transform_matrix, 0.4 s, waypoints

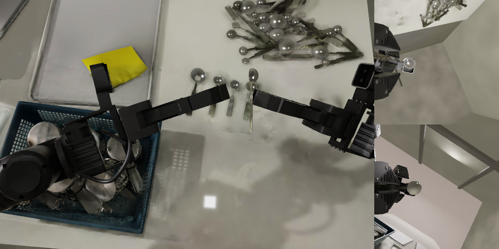R 407 -74 226, 7 95 32, 54 23 -81, 10. L 399 4 250, 44 -89 -8, -32 -24 92, 38. Camera 154 39 782, 33 3 -95, 8 -100 0
right matrix: 0.837 0.543 0.071 0.407 -0.229 0.229 0.946 -0.074 0.497 -0.808 0.316 0.226; gripper: 0.010
left matrix: 0.839 -0.317 0.442 0.399 0.382 -0.236 -0.894 0.004 0.388 0.918 -0.077 0.250; gripper: 0.038

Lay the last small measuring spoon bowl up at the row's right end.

right matrix: 0.870 0.418 0.261 0.425 -0.374 0.216 0.902 -0.067 0.321 -0.882 0.344 0.247; gripper: 0.000
left matrix: 0.854 -0.303 0.424 0.396 0.367 -0.227 -0.902 -0.008 0.369 0.926 -0.083 0.256
